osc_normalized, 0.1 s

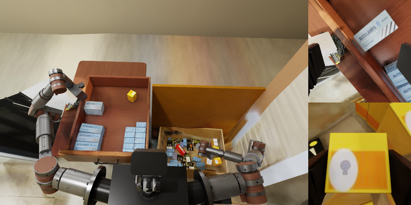R 361 -437 -317, 43 -36 -82, -66 -75 -1, 48. L 479 423 226, 30 -1 -95, -62 -76 -18, 72. Camera -147 -5 1121, 54 0 -84, 2 -100 2

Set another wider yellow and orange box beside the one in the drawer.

[0.001, 0.000, 0.016, 0.000, 0.000, 0.000, -0.27, 0.000, 0.000, 0.000, 0.000, 0.000, 0.000, -0.98]
